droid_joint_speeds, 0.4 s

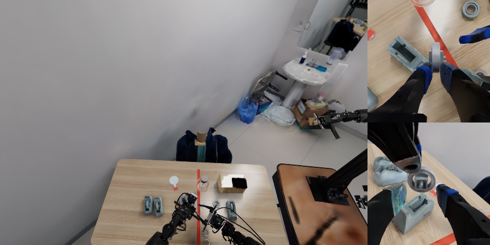R joints 16 34 -62 74 12 4 39, 280 12 171, 51 86 2, 83 -49 27, 34. L joints -10 -24 31 118 -22 10 75, 285 48 182, 51 -30 -80, -51 -86 -1, 9. Camera -69 66 1278, 68 4 -73, 6 -100 -1

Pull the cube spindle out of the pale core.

[0.00, -0.01, 0.01, -0.01, 0.01, 0.00, 0.02, 0.64, -0.04, -0.05, 0.05, 0.01, -0.03, 0.06, -0.01, 1.00]
